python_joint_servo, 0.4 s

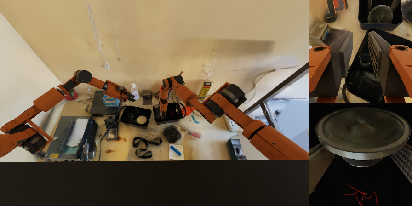R joints 164 -114 -126 11 33 66 -80, 530 -49 36, 0 2 -100, 99 13 0, 67. L joints -121 -72 135 -81 -63 62 48, 563 143 188, 13 -66 -74, -98 -19 0, 20. Torso joints 52. Base. Camera 62 4 886, 55 0 -83, -1 -100 0
right.servo_j([2.859, -1.982, -2.207, 0.187, 0.577, 1.148, -1.389])
right.gripper.move(0.067)
left.servo_j([-2.109, -1.261, 2.355, -1.412, -1.103, 1.082, 0.841])
left.gripper.move(0.020)
torso.move(0.052)
base.move(0.000, 0.000, 0.000)

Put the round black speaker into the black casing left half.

right.servo_j([2.850, -1.977, -2.209, 0.162, 0.571, 1.161, -1.381])
right.gripper.move(0.060)
left.gripper.move(0.022)
